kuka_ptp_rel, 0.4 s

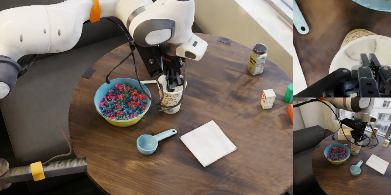R joints -11 31 13 -73 -7 103 2, 710 -14 92, -3 0 -100, 1 100 0, 7. Camera 333 -843 1066, 23 63 -75, 94 -34 0

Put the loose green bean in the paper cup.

PTP_REL {A1 0.10, A2 0.47, A3 -0.06, A4 0.57, A5 -0.08, A6 -0.37, A7 0.01}
GRIP(21.0)
